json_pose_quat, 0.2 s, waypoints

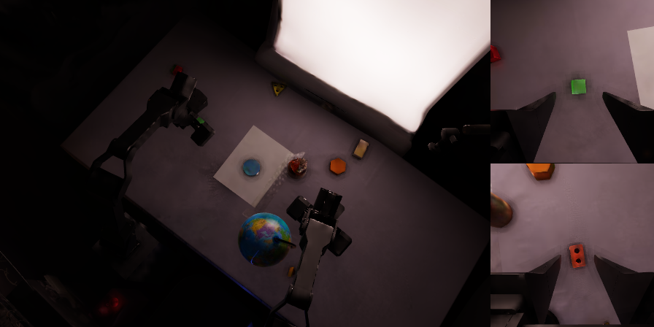R 409 -141 41, 33 -1 -94, -3 -100 1, 52. L 403 338 59, 32 -4 -95, -11 -99 0, 75. Camera 118 -104 1297, 22 18 -96, 65 -76 0
{"right": {"position": [0.409, -0.141, 0.041], "rotation": [0.005, 0.986, -0.013, 0.168], "gripper": 0.052}, "left": {"position": [0.403, 0.338, 0.059], "rotation": [0.010, 0.985, -0.054, 0.161], "gripper": 0.075}}

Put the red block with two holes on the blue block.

{"right": {"position": [0.408, -0.141, 0.035], "rotation": [0.005, 0.986, -0.015, 0.167]}}
